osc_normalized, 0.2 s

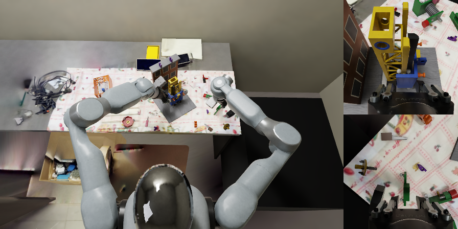R 587 -313 84, 18 -19 -97, 72 69 0, 38. L 637 -20 85, 27 -43 -86, -85 -52 0, 38. Camera -1 -19 1221, 43 -1 -90, -2 -100 0

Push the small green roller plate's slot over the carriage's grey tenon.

[0.007, -0.005, -0.062, 0.003, 0.007, -0.001, 0.25, 0.000, 0.000, 0.000, 0.000, 0.000, 0.000, 1.00]
